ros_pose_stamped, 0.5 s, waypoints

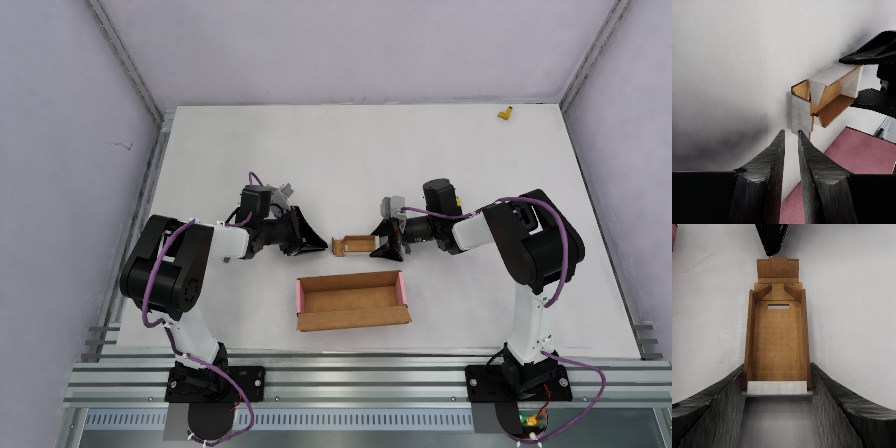R 310 -30 18, 0 95 -31, 100 0 0, 45. L 310 94 25, 35 -74 -57, 0 -61 79, 9. Camera -167 21 946, 50 4 -87, 0 -100 -4
right_pose: {position: {x: 0.3096, y: -0.0299, z: 0.0180}, orientation: {x: -0.573, y: -0.571, z: -0.417, w: 0.415}}
right_gripper: {position: 0.0448}
left_pose: {position: {x: 0.3100, y: 0.0938, z: 0.0254}, orientation: {x: 0.883, y: 0.080, z: 0.160, w: 0.434}}
left_gripper: {position: 0.0090}

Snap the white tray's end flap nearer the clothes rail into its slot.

right_pose: {position: {x: 0.3097, y: -0.0299, z: 0.0180}, orientation: {x: -0.572, y: -0.572, z: -0.417, w: 0.414}}
right_gripper: {position: 0.0382}
left_pose: {position: {x: 0.3132, y: 0.0892, z: 0.0187}, orientation: {x: 0.904, y: 0.077, z: 0.167, w: 0.386}}
left_gripper: {position: 0.0000}
